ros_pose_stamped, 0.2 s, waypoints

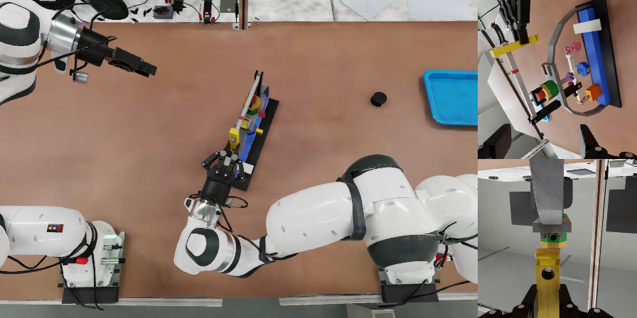R 242 49 288, 93 -36 13, 36 93 -1, 22. L 403 267 420, -5 -82 -57, 47 48 -74, 70. Camera -88 36 1046, 36 0 -93, -1 -100 0
right_pose: {position: {x: 0.2418, y: 0.0485, z: 0.2883}, orientation: {x: 0.117, y: 0.651, z: -0.142, w: 0.737}}
right_gripper: {position: 0.0223}
left_pose: {position: {x: 0.4035, y: 0.2673, z: 0.4199}, orientation: {x: 0.229, y: 0.856, z: -0.454, w: 0.091}}
left_gripper: {position: 0.0697}

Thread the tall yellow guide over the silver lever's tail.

right_pose: {position: {x: 0.2537, y: 0.0444, z: 0.2901}, orientation: {x: 0.115, y: 0.654, z: -0.144, w: 0.734}}
right_gripper: {position: 0.0002}
left_pose: {position: {x: 0.4034, y: 0.2680, z: 0.4190}, orientation: {x: 0.224, y: 0.857, z: -0.455, w: 0.090}}
left_gripper: {position: 0.0702}
